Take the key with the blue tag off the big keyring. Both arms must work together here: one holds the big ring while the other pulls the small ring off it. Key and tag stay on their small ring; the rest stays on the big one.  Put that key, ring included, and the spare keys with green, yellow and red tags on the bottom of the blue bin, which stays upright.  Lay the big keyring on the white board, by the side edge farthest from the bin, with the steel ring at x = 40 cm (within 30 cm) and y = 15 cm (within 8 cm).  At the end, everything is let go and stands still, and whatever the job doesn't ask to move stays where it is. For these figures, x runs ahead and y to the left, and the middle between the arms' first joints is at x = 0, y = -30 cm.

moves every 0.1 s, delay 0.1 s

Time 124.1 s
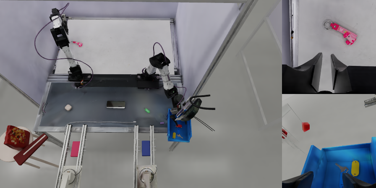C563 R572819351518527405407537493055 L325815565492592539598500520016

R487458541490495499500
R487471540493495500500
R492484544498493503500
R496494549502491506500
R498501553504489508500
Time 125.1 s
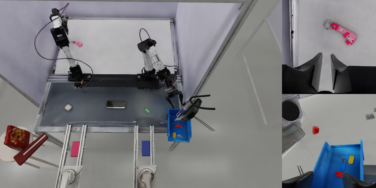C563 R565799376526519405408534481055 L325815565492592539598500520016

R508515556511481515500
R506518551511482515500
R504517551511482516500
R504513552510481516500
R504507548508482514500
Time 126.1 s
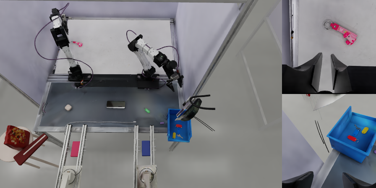C563 R567799412550547428415514450055 L325815565492592539598500520016

R492507544507482513500
R489505545507481513500
R486506547507480514500
R487506541506482513500
R486505544506479513500
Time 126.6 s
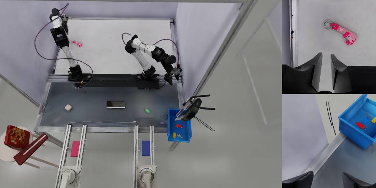C563 R564799425555558440423508437055 L325815565492592539598500520016

R485506546507478514500
R488506538506481512500
R495505538504478509500
R500505538503476508500
R507504542501471506500
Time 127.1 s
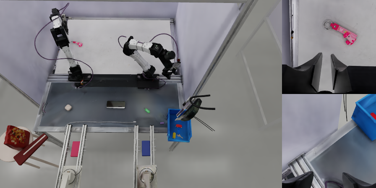C563 R560799440558569457439502421055 L325815565492592539598500520016

R511500544500469503500
R512500542500469502500
R510500542500469501500
R509498542499469501500
R508498543499469501500
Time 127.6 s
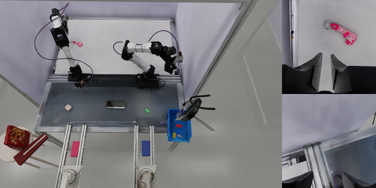C563 R563799455566572479471500404055 L325815565492592539598500520016

R505498544499469500500
R503499544499469500500
R499499544500469500500
R497499544500469501500
R494498543500469500500
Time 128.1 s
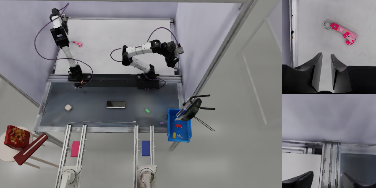C563 R565798469570572501504498400055 L325815565492592539598500520016

R492498544499469500500
R489499543499468500500
R487499543499468500500
R485499541500469500500
R482499541500469499500
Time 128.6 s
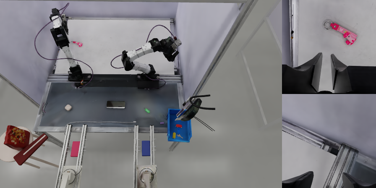C563 R561797485565571527543496410055 L325815565492592539598500520016

R479499540500469499500
R478498537500469499500
R483498527500477500500
R484498523501480500500
R484499522501481500500
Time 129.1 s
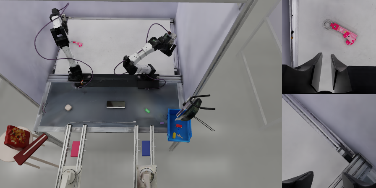C563 R555796497554571546569494428055 L325815565492592539598500520016

R483500522501481500500
R484500520501483500500
R485493518501483500500
R484487518501483500500
R487487515501486500500
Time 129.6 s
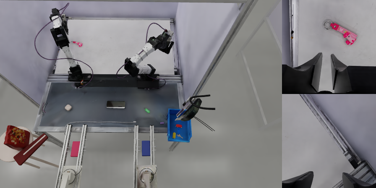C563 R551795502546571553580493440055 L325815565492592539598500520016

R490494511500490501500
R492501507500493502500
R494503505500495502500
R495502505500495502500
R495501506501495501500
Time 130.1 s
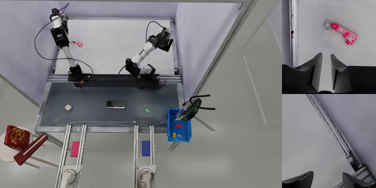C563 R549792504543570557584492446055 L325815565492592539598500520016

R496501505501495501500
R497501504501497501500
R499501503
hold
hold
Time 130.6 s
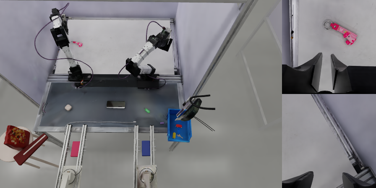C563 R547792505539570559587494450055 L325815565492592539598500520016

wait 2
R496500504500496499500
R491500508500492499500
R481499514500484498500
R475499518500479498500
R469499519500475498500
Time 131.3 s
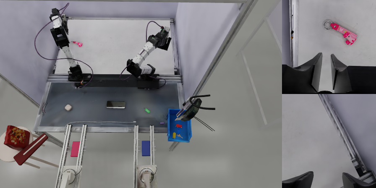C563 R544792508533570563591493460055 L325815565492592539598500520016

R467499518500474498500
R466498516500473497500
R465498514501473497500
R464498511501473497500
R464497509501474497500
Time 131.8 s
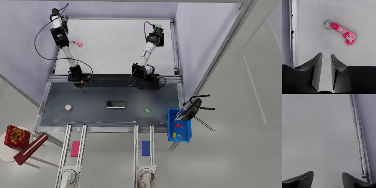C563 R530792515510570571599491495055 L325815565492592539598500520016

R463497507501473498500
R462497505502473498500
R462497502502473498500
R461496500502473498500
R461497497502473498500
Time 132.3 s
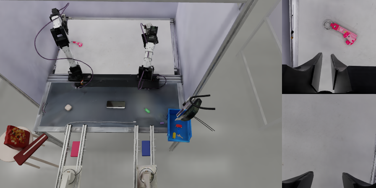C563 R515791518486569571595488530055 L325815565492592539598500520016

R462496495503473498500
R462496492503473498500
R463496490503473498500
R463497487503473499500
R463496485503473499500
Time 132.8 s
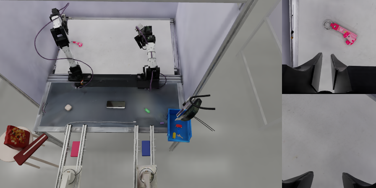C563 R499791516463568563577485562055 L325815565492592539598500520016

R464496482503473499500
R465497480503473499500
R467497478503473499500
R469497477503474500500
R470497474503474500500
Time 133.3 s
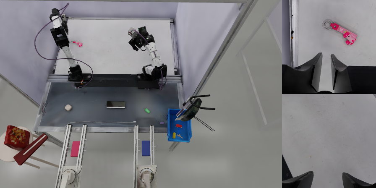C563 R485790509443567548549481585055 L325815565492592539598500520016

R471497472503473500500
R473497470503473500500
R475497469503473500500
R477497467503473501500
R478497465503473501500
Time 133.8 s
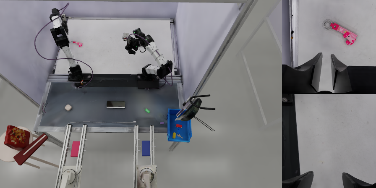C563 R473790498430566527516478596055 L325815565492592539598500520016

R481497463503473501500
R483498462503473501500
R486498461503473502500
R488498461503473502500
R491498460502473502500
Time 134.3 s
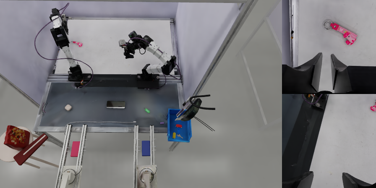C563 R465789484424565502480474595055 L325815565492592539598500520016

R493498459502473502500
R496498458502473502500
R498499457502473502500
R501499457502473503500
R503499458502473503500
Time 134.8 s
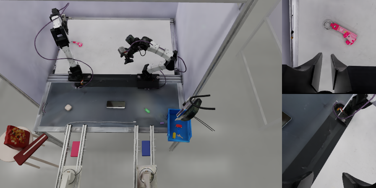C563 R462789470426563479451471582055 L325815565492592539598500520016

R506499458502473503500
R508500458501473503500
R511500459501473503500
R513501460501473503500
R516501460501473503500
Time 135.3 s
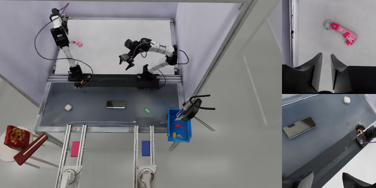C563 R463788451437562453425466556055 L325815565492592539598500520016

R518501460500473503500
R521502462500473503500
R522502464500473503500
R524506464500473503500
R524509463499472502500
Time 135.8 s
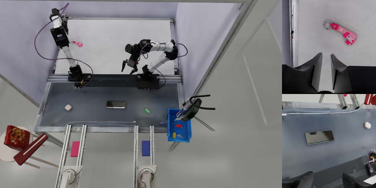C563 R470787436455560434411462525055 L325815565492592539598500520016

R524516463499473501500
R523520463498474500500
R516517472499481500500
R514519473498483499500
R513520472498483499500
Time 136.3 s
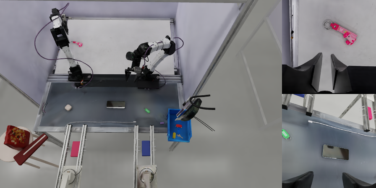C563 R479792423479560423408461495055 L325815565492592539598500520016

R514524471498483498500
R517527469499482497500
R518526469498482498500
R520526468498482498500
R523526469498482498500
